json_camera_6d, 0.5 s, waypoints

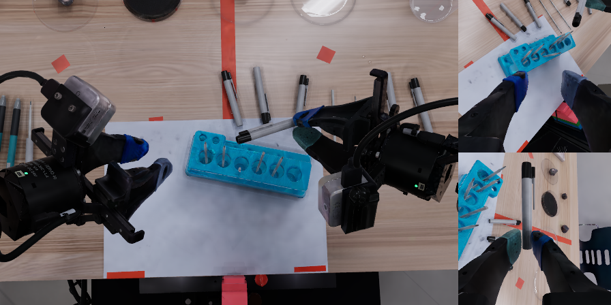R 74 -29 545, -79 -31 53, -9 -80 -60, 9. L -74 5 517, 69 -24 68, 68 54 -50, 29. Camera 698, 0 -13 -99
{"right": {"position": [0.074, -0.029, 0.545], "rotation": [-0.605, 0.521, -0.602, -0.087, -0.795, -0.600], "gripper": 0.009}, "left": {"position": [-0.074, 0.005, 0.517], "rotation": [0.247, -0.810, -0.531, 0.680, 0.536, -0.500], "gripper": 0.029}}

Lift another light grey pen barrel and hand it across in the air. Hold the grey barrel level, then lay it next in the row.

{"right": {"position": [0.008, -0.057, 0.527], "rotation": [-0.338, 0.833, -0.438, -0.385, -0.547, -0.743], "gripper": 0.000}, "left": {"position": [-0.074, 0.005, 0.517], "rotation": [0.247, -0.810, -0.532, 0.680, 0.536, -0.500], "gripper": 0.030}}
